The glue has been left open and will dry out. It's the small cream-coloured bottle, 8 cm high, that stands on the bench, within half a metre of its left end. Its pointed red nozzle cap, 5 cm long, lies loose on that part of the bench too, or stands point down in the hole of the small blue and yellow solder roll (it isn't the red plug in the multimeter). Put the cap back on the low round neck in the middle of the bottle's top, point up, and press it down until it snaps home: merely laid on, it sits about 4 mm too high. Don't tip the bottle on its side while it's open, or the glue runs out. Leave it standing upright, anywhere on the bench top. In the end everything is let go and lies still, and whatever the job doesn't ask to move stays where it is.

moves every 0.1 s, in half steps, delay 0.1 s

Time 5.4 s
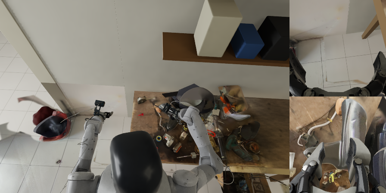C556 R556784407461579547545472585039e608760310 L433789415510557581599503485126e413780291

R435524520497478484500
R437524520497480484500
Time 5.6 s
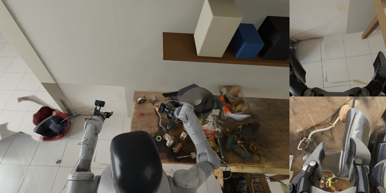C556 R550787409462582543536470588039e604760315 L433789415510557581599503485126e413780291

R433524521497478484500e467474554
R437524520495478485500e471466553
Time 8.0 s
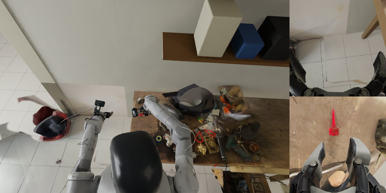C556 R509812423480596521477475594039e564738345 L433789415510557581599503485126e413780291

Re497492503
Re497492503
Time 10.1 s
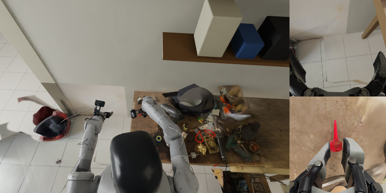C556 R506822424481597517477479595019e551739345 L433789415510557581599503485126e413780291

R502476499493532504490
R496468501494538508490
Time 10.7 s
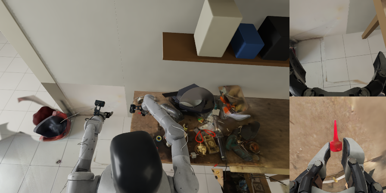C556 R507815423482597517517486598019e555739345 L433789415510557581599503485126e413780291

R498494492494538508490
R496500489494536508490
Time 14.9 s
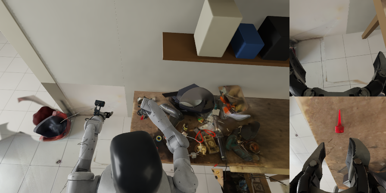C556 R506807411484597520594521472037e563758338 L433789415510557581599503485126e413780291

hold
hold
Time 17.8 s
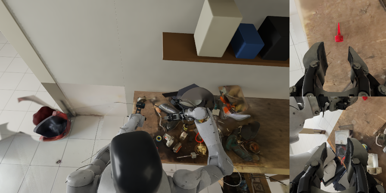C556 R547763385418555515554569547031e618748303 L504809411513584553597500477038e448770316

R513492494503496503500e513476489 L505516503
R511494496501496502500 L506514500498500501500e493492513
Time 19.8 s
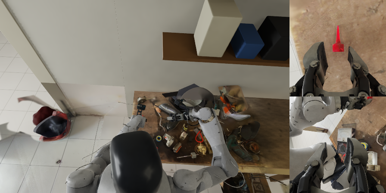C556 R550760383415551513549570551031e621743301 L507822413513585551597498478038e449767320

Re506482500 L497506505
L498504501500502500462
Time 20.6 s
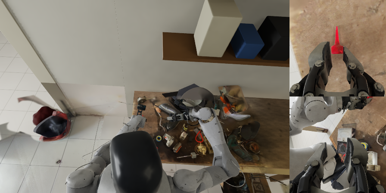C556 R550760383415551513549570551031e621741301 L506823414513585552597499477020e448767320

R489504499 L506440492506508492490
R491504499 L503450497506506494490
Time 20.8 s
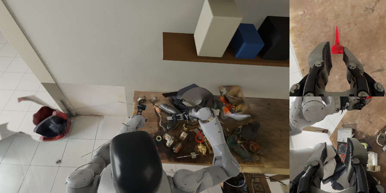C556 R550760383415550513550570551031e621741301 L506819413516584552597498475020e446767320

R489504497 L509458489509510489490
R484506497 L511454476513516481490
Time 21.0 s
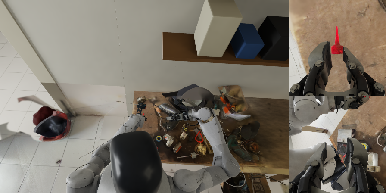C556 R549760383415551514550570551031e621741301 L508813412521581554595495471020e443769318

R482508495 L515448468517520474490
R482508497 L518450463519522473490
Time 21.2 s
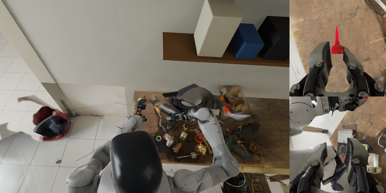C556 R548761383415551514550570551031e621742301 L509809410529577556593490465020e439772316

R482506497e501490504 L517454461519522473490
R482506495e501490504 L517454461519522473490
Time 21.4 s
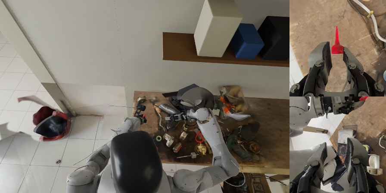C556 R546761383415550513549570551031e621741301 L512803405544568559587483454020e434776310

R486506496 L515454462517522474490
R484506497 L515454462517522474490
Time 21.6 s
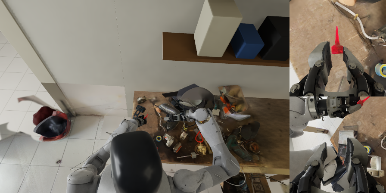C556 R545762383415551513550570551031e621741301 L514798401556559558581478446020e430778306

R482506497 L514454464519522473490
R482506495 L514456464519522473490
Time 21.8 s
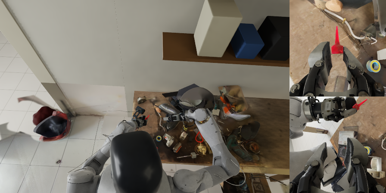C556 R544762383415551514550570551031e621741301 L516794399563552558575475440020e427779303

R484506495 L513456462517522474490
R482508495 L513456462517522474490
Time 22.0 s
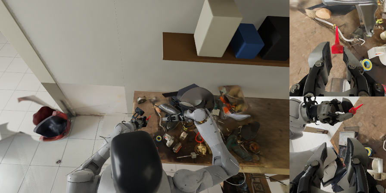C556 R542762383415551514550570551031e621741302 L519788394575538554565471430020e424780299

R482508497 L514456464519522473490
R482508495 L514456464519522473490
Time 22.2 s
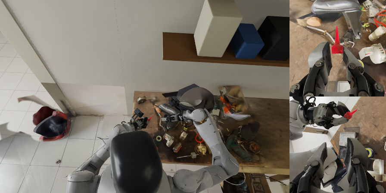C556 R540763383415551514550570551031e621741302 L521783390583526549556470422020e422781297

R489504497 L506476479510512484490
R488504495 L505482484507510487490
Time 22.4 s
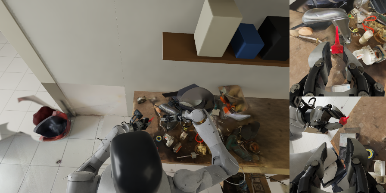C556 R539763382415550513550570551031e620742302 L522779387587518546549470418020e421781295

R489504497 L510474478510514484490
R488506495 L508476479510512486490
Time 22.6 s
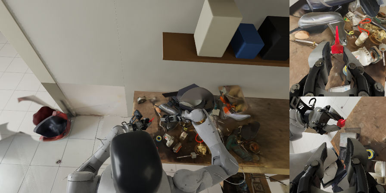C556 R539763382415551514550570551031e620742302 L523777385589513543545471415020e420781295

R492504496 L501490489506506492490
R493504498 L501492491504506492490
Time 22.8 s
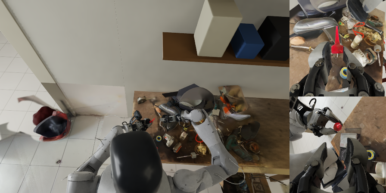C556 R538764382415551514550570551031e620742302 L524774383592508540540472413020e420781295

R493504498 L503490491506506492490
R493504498e501492504 L503488491506506492490
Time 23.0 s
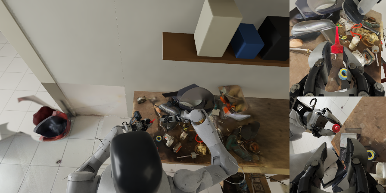C556 R537764382415551513550570551031e620742302 L524773382593503537536472411020e420781295

R493504498e501490504 L503492491505506494490
R495502497 L503492491503506495490
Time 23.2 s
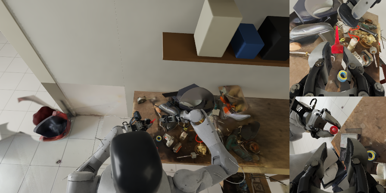C556 R537764382415551513550570551031e620741303 L524772381594500535534473410020e420781295

R495500497 L504492492503504495490
R495500497 L504492492505504494490
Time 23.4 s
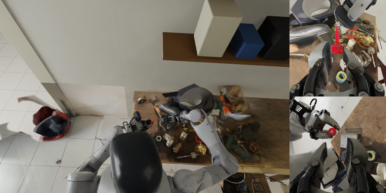C556 R536765382415551513550570551031e620741303 L525771380594499534532473409020e420781295

R496500499 L504494492505504496490
L503498497
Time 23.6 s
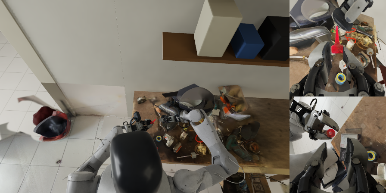C556 R536764382415551513550570551031e620741303 L525770379595496532530474408020e420781295

hold
hold
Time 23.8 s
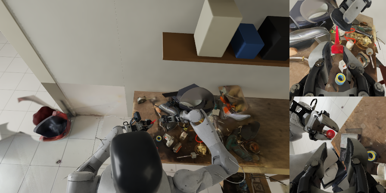C556 R536765382415551513550570551031e620741303 L525770379595496532530475408020e420781295

hold
R480506496
R460512494
R455514491
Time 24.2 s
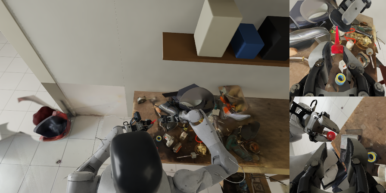C556 R533765382415551514550570551031e620742304 L525770379595496532530475408020e420781295

R462514491501498502500
R473512494
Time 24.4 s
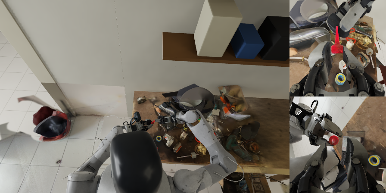C556 R529766381415550514550570552031e619742304 L525770379595496532530475408020e420781295

R479510494
R486506496
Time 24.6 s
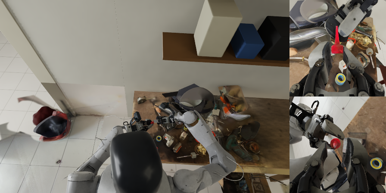C556 R527767381414550514549570552031e619743305 L525770379595496532530475408020e420781295

R491504497
R495504497498500501470
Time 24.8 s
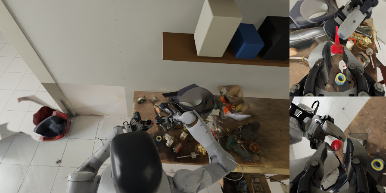C556 R526767381414550514549570552031e619743305 L525770379595496532530475408020e420781295

R497502499498500501470
R499502498500500500482
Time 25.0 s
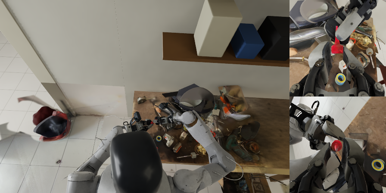C556 R526768381414550514549570552015e618743305 L525770379595496532530475408020e420781295

R499502498500500500486
R499502498500500500486
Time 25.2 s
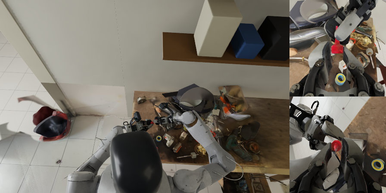C556 R526768381414550514549570552015e619743305 L525770379595496532530475408020e420781295

R499502498500500500486
L500500500500500500517
L500498500500500500517
L500498500500500500514
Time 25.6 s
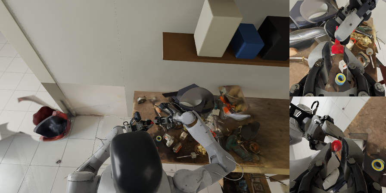C556 R525768380414550514549570552015e619743305 L525770379595496532530475408033e420781295

hold
hold
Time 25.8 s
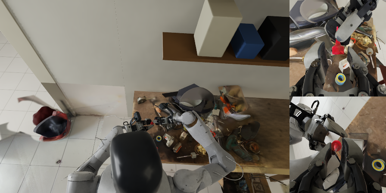C556 R525768380414550514549570552015e619743305 L525770379595496532530475408035e420781295

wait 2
R516500499501504496490 L470508497
R533502498501506491490 L441514493
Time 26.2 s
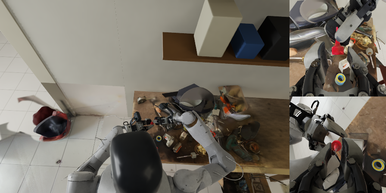C556 R526768380415550514550570552015e619743305 L525770379595496531529475408035e419781294

R529500499504506492490 L446516496
R540506494504510486490 L446508496
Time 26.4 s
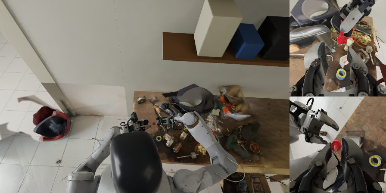C556 R530769380417553517553568551015e621741302 L518772378595496532530475408035e415780292

R558512490506514479490 L435504493
R551508490505512484490 L441506498
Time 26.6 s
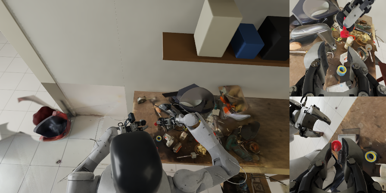C556 R536770379422559522561562549015e622739298 L512772378595496531529475408035e411780290

R551510488505512484490 L472504498
R563516487506514479490 L495502497
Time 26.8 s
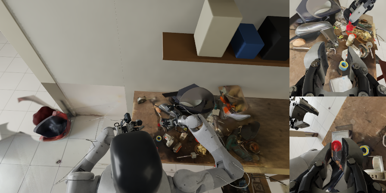C556 R540771378426562526566558548015e624736294 L508772378595496532530475408035e409779289

R559516488506514479490 L499500498
R559516488506514479490
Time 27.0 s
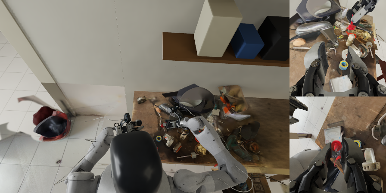C556 R547773377433567531573552545015e626734289 L508772378595496532530475408035e409779289

R564516484507516477490
R558516486506514479490 Le487494506
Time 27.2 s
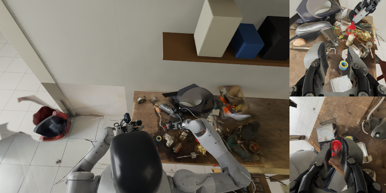C556 R552774376438571535578546543015e627731286 L508772378595496532530475408035e409779289

R556516485504514480490 Le487492506
R565520486505516477490
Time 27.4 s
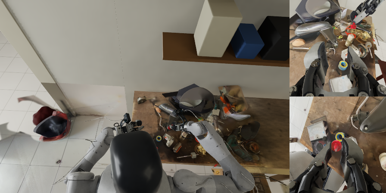C556 R558776375446574540583539540015e628728281 L508772377595496531529475408035e408779290

R558516486507514481490
R558518484505514482490
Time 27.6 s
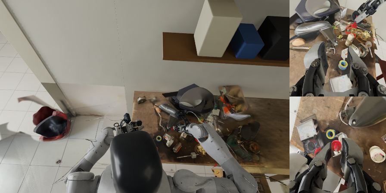C556 R564777374454577544588532536015e628725276 L508772377595496531529475408035e407778290

R566520483505516477490
R558518486504514480490
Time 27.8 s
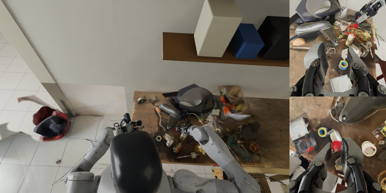C556 R573780372465579549593522530015e628722271 L508772377595496532530475408035e407778290

R550518486503512482490e495464472
R548518487505512482490e495464477
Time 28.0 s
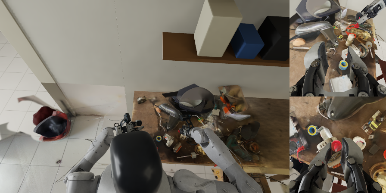C556 R578781371472581552595516526015e628719268 L508772377595496532530475408035e407778290

R544518486503510482490
R530514489503508489490
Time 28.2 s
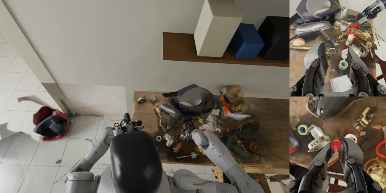C556 R583783370479581554597510523015e627716266 L508772377595496532530475408035e407778290

R521516493501506491490 Le489494505
R513520496502504493490 Le489494505
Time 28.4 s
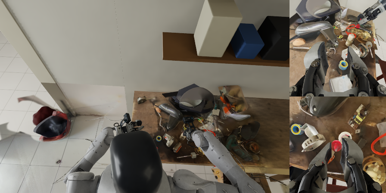C556 R585784369482581555598507521015e627715265 L508772377595496532530475408035e407778290

R510518497501504496490
R509516495501504496490
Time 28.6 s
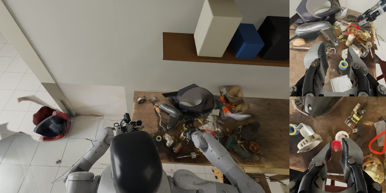C556 R586786369485582556598504519015e627715265 L508772377595496532530475408035e406777291

R508512498
R505512496501502496490
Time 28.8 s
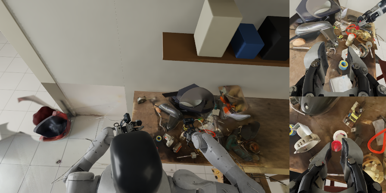C556 R587787369487581557598503518015e627715265 L508772377595496532530475408035e406778291

R508512498501504496490
R506512498501504496490
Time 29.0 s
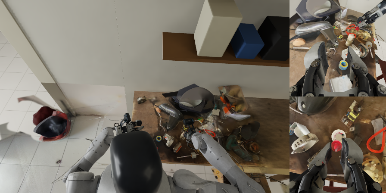C556 R588788369489581557599501517015e627715265 L508772377595496532530475408035e406777291

R502506499
R497502499
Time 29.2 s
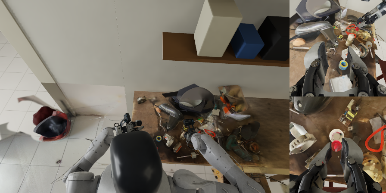C556 R588789369491581557599500516015e627715265 L508772377595496532530475408035e406777291

hold
hold
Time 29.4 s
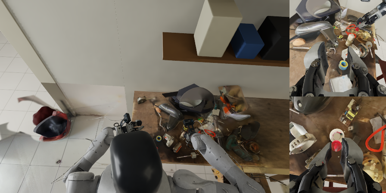C556 R588789369491581557599500516015e627715266 L508772377595496532530475408035e406777291

hold
R497510511502500499504
R496520522501500497500
R497518518
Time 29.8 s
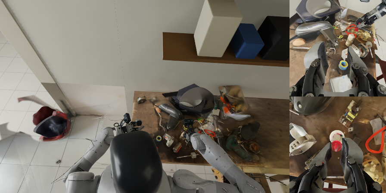C556 R588791371491581558599499516015e627716268 L508772377595496532530475408035e406777291

R497518511
R501518510
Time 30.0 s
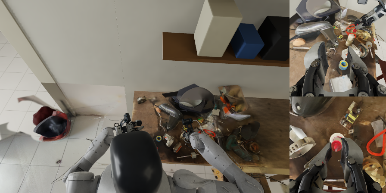C556 R587792371491581558599499516015e628718269 L508772377595496532530475408035e406777291

R500516506502500499500
R501514504
